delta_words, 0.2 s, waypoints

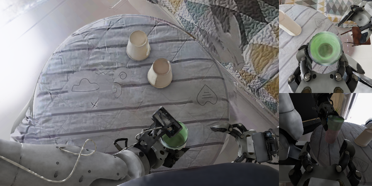R 194 909 73, -99 4 -10, -10 -1 99, 102. L 89 911 101, 62 65 45, 68 -14 -72, 79. Camera 1028, 0 97 24, 100 0 0

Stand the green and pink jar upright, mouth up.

R right 0 tipaway 0 open 1 L right 5 down 7 near 1 tipaway 3 cw 3 tipleft 1 close 29
